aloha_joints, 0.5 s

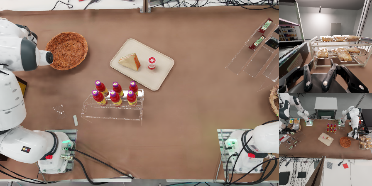R joints -20 40 38 -124 96 133 -162, 513 367 110, 15 96 -25, 99 -16 -1, 68. Camera -34 -499 1008, 33 3 -94, 0 -100 -3
[-0.350, 0.699, 0.663, -2.169, 1.667, 2.319, -2.824, 0.77]

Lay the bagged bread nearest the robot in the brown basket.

[-0.313, 0.732, 0.667, -2.132, 1.691, 2.344, -2.839, 0.76]
